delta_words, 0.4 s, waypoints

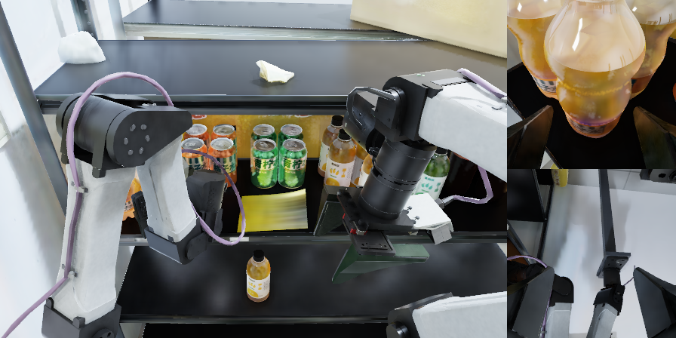R 116 405 358, -20 98 -5, 13 -3 -99, 87. L -210 522 593, -71 9 70, 70 1 71, 86. Camera 862, 0 59 81, 100 0 0

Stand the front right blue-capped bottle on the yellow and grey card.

R right 0 tipaway 0 open 1 L left 5 down 2 away 9 tipleft 1 open 1
